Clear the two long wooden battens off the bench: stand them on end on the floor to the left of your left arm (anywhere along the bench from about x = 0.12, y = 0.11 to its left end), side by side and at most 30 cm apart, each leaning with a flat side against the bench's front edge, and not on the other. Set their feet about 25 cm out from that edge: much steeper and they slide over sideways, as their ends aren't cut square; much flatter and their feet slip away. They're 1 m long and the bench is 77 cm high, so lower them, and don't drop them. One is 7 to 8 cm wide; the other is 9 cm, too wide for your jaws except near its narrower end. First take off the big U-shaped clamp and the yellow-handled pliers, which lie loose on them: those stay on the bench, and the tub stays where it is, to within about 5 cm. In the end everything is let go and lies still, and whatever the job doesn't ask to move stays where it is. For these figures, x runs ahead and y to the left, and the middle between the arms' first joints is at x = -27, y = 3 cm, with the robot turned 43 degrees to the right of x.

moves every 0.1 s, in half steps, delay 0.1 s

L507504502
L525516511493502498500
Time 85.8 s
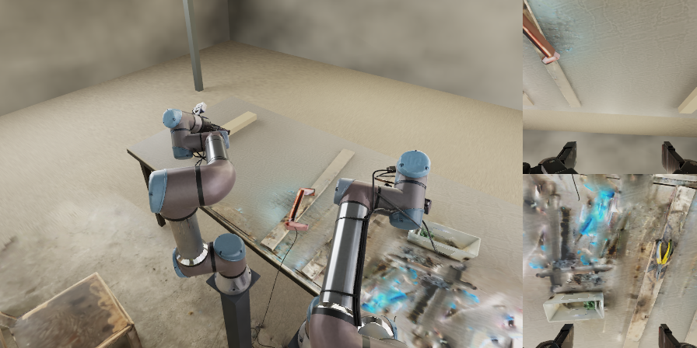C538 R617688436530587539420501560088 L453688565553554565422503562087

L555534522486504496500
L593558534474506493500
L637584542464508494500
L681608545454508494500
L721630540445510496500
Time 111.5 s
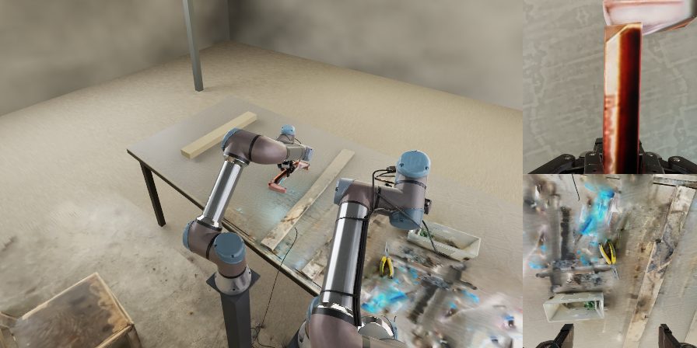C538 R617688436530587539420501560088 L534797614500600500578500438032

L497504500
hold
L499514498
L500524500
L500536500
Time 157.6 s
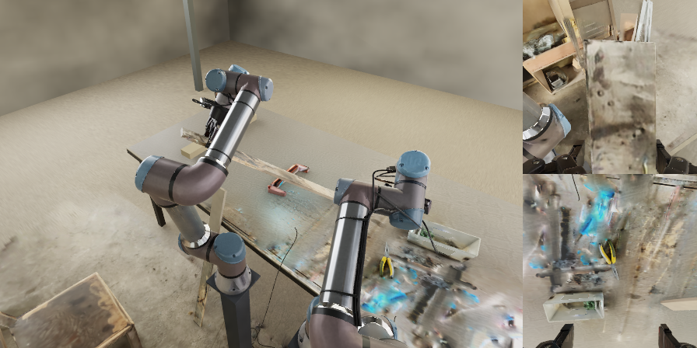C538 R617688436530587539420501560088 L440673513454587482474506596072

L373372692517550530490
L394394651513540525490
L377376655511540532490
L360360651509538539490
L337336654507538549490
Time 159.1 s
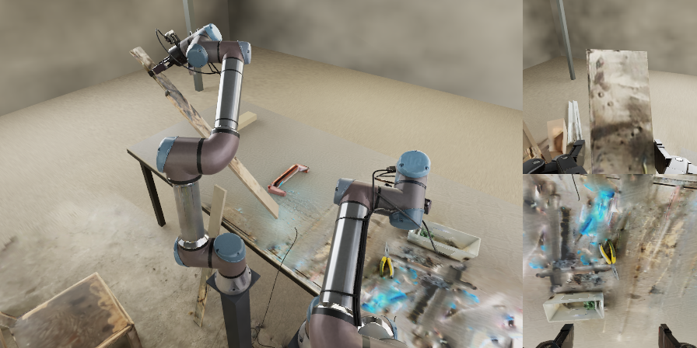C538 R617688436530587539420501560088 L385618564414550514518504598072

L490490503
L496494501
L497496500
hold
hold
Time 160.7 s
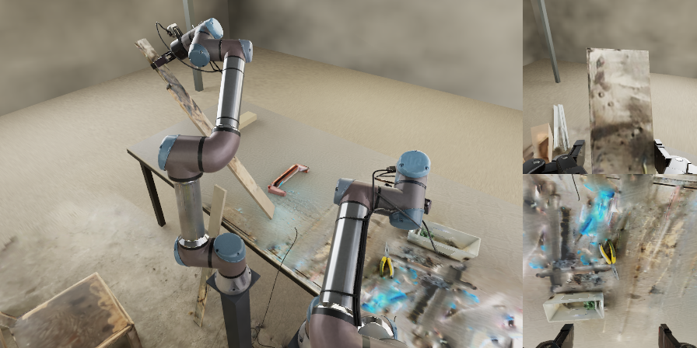C538 R617688436530587539420501560088 L391612575418550528532501595072

L636420642517568499490
L652402644521574503490
L663386640525578511490
L671370631528580515490
L675356617532580523490
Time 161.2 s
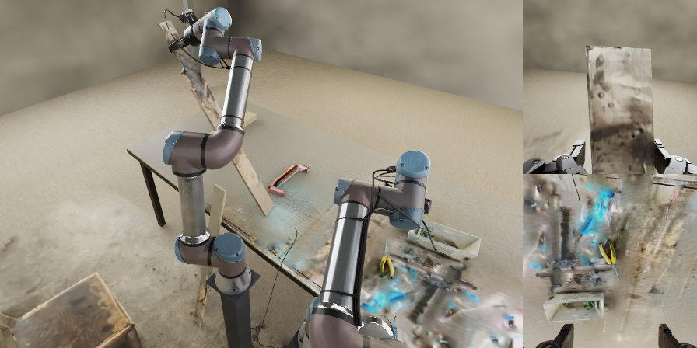C538 R617688436530587539420501560088 L409601594432547556561493579072

L676346598536578530490
L670342579538572533490
L662344557541566536490
L650350539541558536490
L633362522541548536490
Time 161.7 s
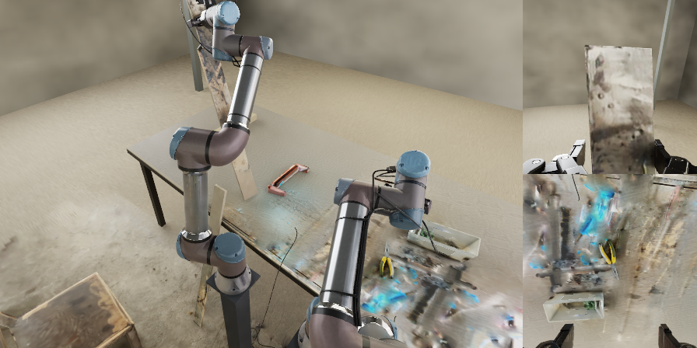C538 R617688436530587539420501560088 L434579609454526585587493549072

L613378510537540532490
L591400500531530528490
L567426496522522520490
L544452497514514514490
L527472498509508508490
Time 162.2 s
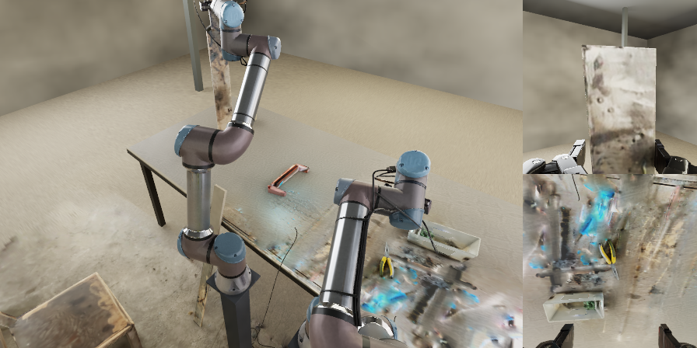C538 R617688436530587539420501560088 L450561611470503595595501530071

L517484499505504503490
L510492499
L507494499
L504496499
L504498499
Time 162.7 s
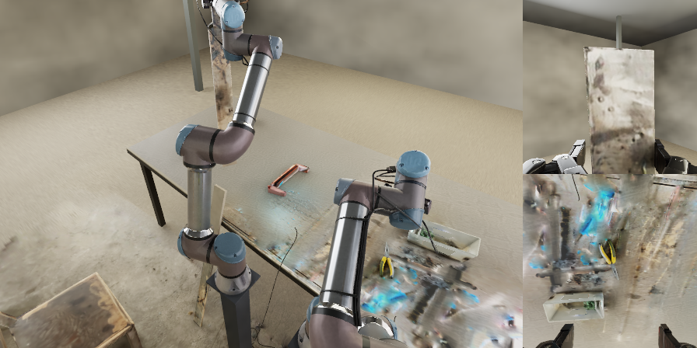C538 R617688436530587539420501560088 L452560611472501596596502528071

hold
hold
hold
hold
hold
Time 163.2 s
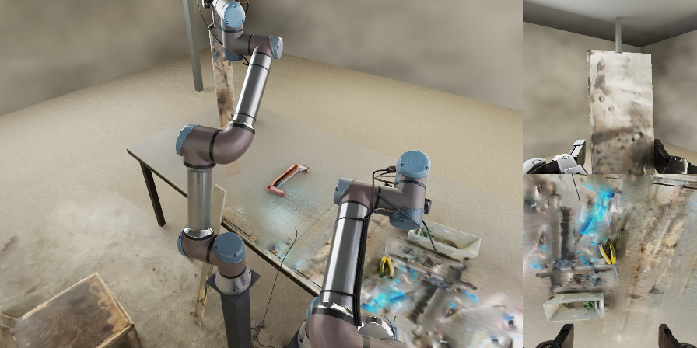C538 R617688436530587539420501560088 L453559611472500596596502528071

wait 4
L492500499
L471500496498502501490
L438500492497502503490
L402500483494504505490
L365502469492506506490
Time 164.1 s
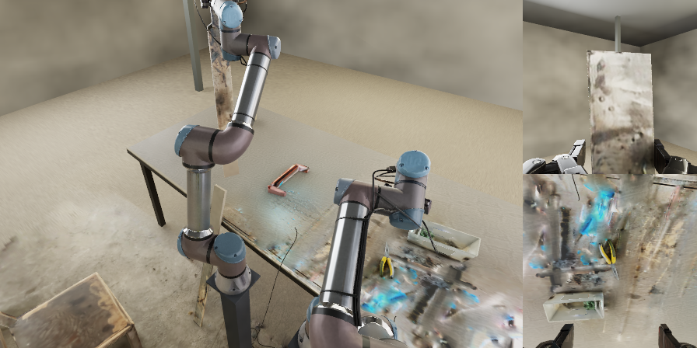C538 R617688436530587539420501560088 L450559610473501596596502527071

L333504452489508506490
L307506431488510505490
L291510406487510503490
L284512378486512502490
L288514351486512502490
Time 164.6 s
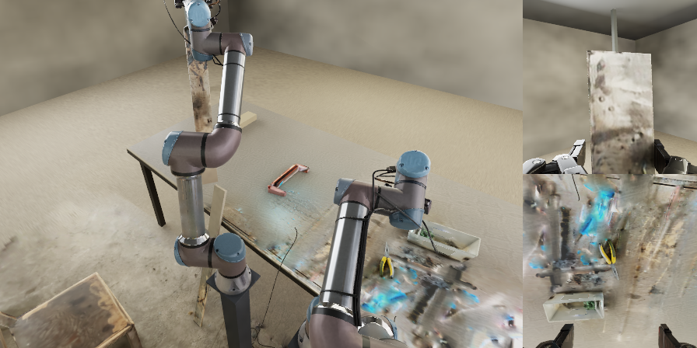C538 R617688436530587539420501560088 L425560602477505597597506523071

L341510378490510501490
L351510361489510499490
L364510346489510496490
L367510325491510495490
L378508307491510492490
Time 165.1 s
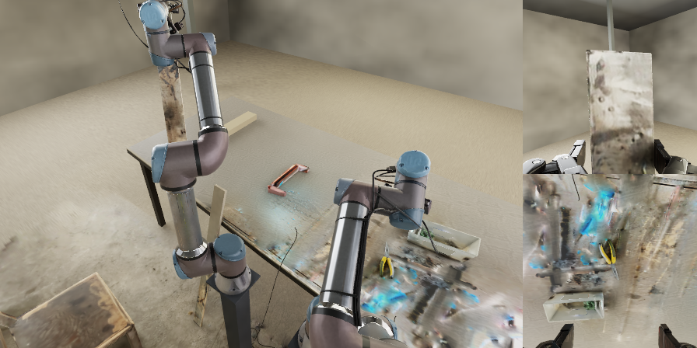C538 R617688436530587539420501560088 L396562580483512598598507516071

L397506305494510492490
L418504314495510491490
L439502333496508493490
L457500361496508493490
L471500397498506494490
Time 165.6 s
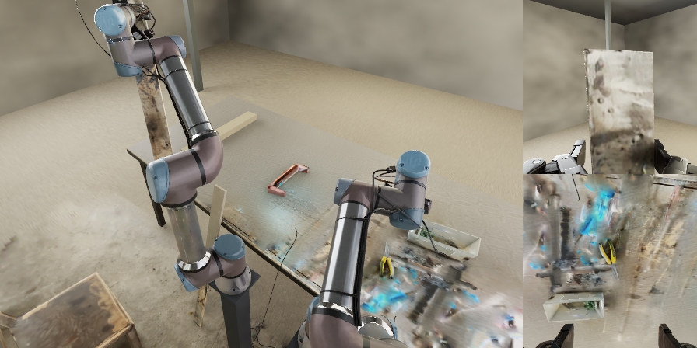C538 R617688436530587539420501560088 L383562552488515598599503511071

L483500433
L491500461
L495500481
L498500491
hold
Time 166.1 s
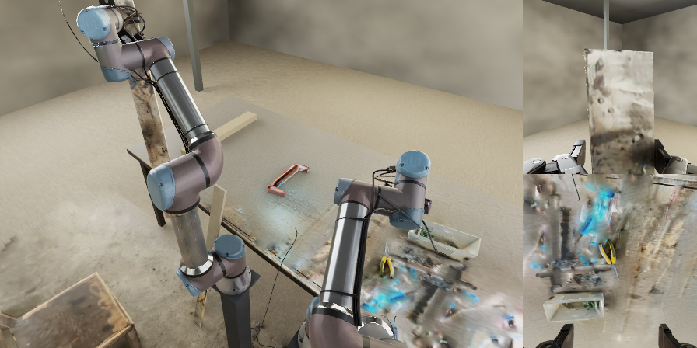C538 R617688436530587539420501560088 L381562544490516598600501509071

hold
hold
hold
hold
hold
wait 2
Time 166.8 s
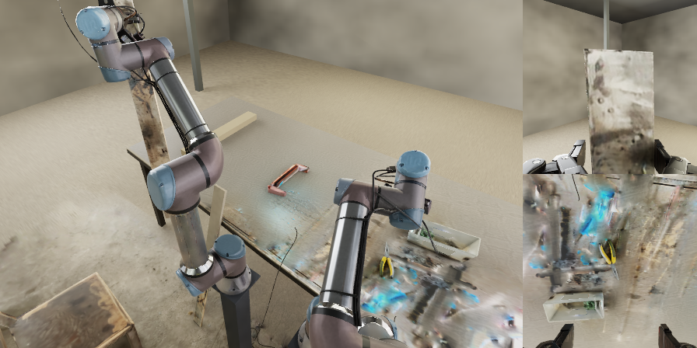C538 R617688436530587539420501560088 L381562544490516598600501509071

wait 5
L494508502
L486528512497502503490
L472558526491504505490
L453600544484506508490
L436642561476510512490
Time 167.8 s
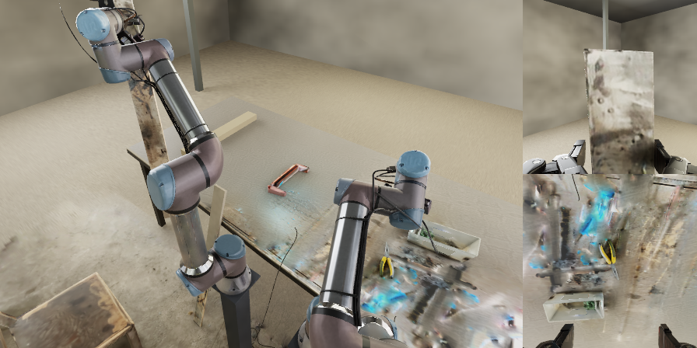C538 R617688436530587539420501560088 L379566546491518598600503508071

L420688572472514516490
L409730578466518518490
L426690561473514515490
L423720561470518514490
L422752557469524513490
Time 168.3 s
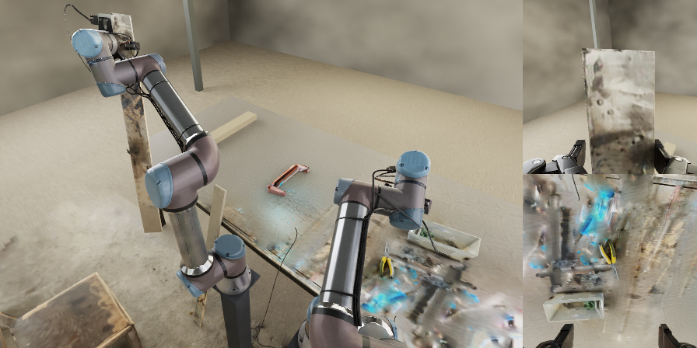C538 R617688436530587539420501560088 L368591555496530595599511501071

L439706543475520510490
L435748538473526512490
L438782528471530512490
L453732518476524509490
L456772510476530509490
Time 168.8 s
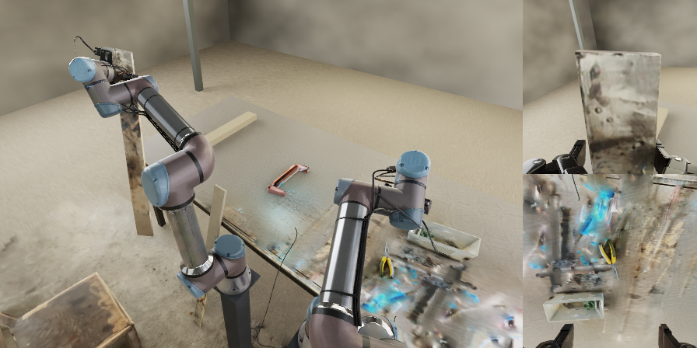C538 R617688436530587539420501560088 L357631563506545589597517485071

L471702503482522507490
L475746492481530505490
L482784478481534505490
L489736478484530503490
L501770463486534502490
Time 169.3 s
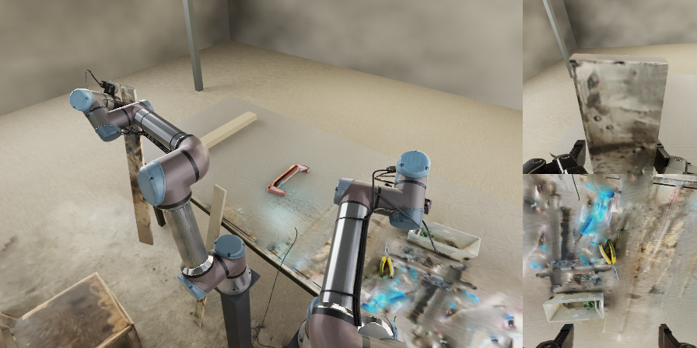C538 R617688436530587539420501560088 L353668562517555582593518469071

L515788449487538500490
L517730455492530499490
L530752439493534498490
L545756426496534495490
L541704437497528497490
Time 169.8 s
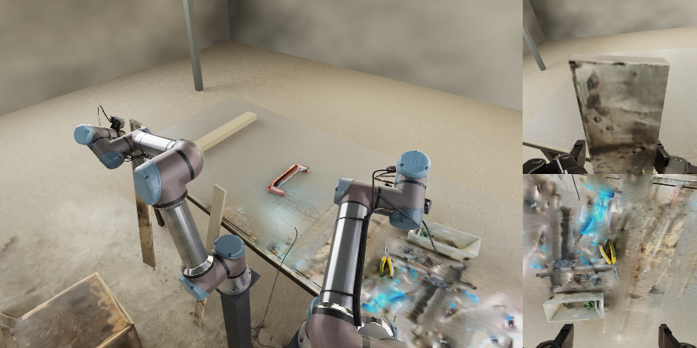C538 R617688436530587539420501560088 L355705556530559575587516453071

L554714424499528496490
L567712415502530493490
L581718404504530492490
L592714398507530489490
L595694398508528491490
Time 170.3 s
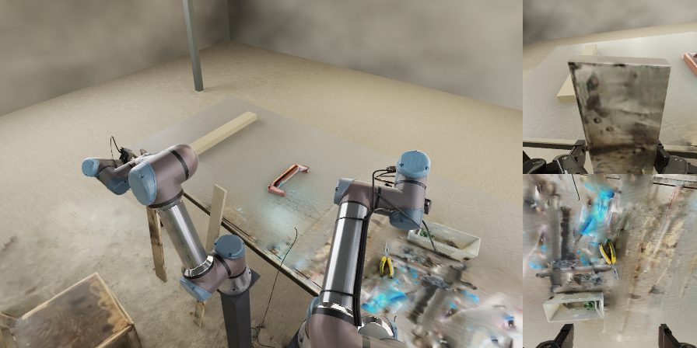C538 R617688436530587539420501560088 L364738543543558569579513440071

L592666405511524491490
L584636417509518492490
L572606430509514492490
L554574450506510495490
L536546468505506496490
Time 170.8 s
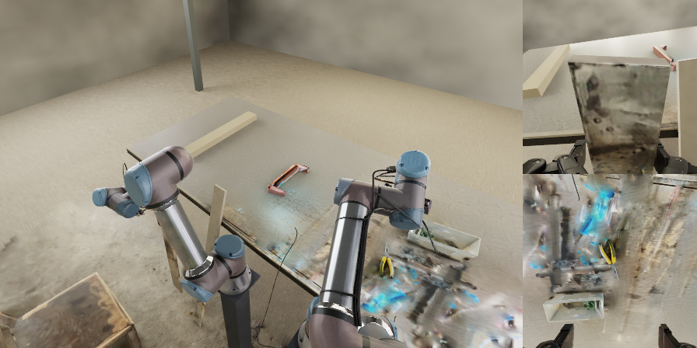C538 R617688436530587539420501560088 L376760531553553567572513432071

L520526481
L512514490
L508506494
L505504496
L503502497
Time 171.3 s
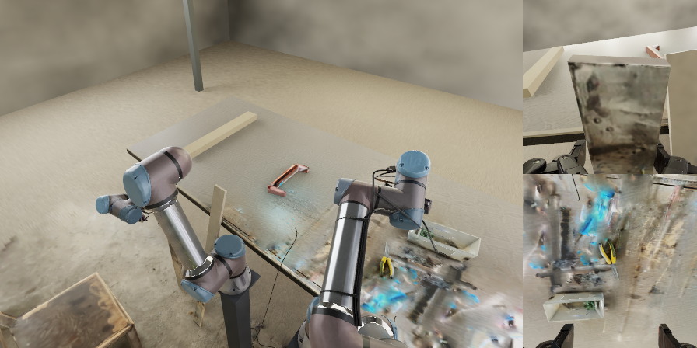C538 R617688436530587539420501560088 L379763529554552566571514431071

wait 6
L496510495497500503490
L491520492494498505490
L487532487491498508490
L483538483489498509490
L486534486491498508490
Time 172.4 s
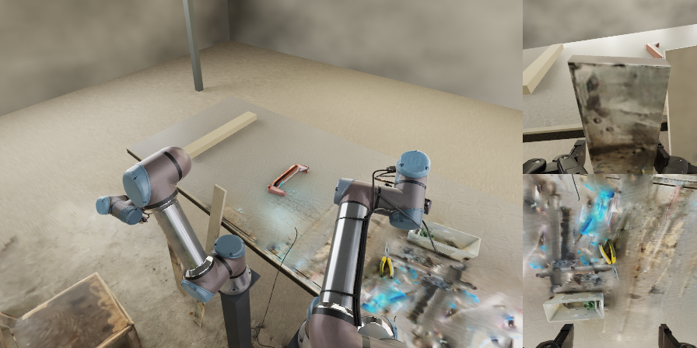C538 R617688436530587539420501560088 L378766527553554565572513431071

L491528489494498505490
L494522492
L496518495
L497516497
L499514498
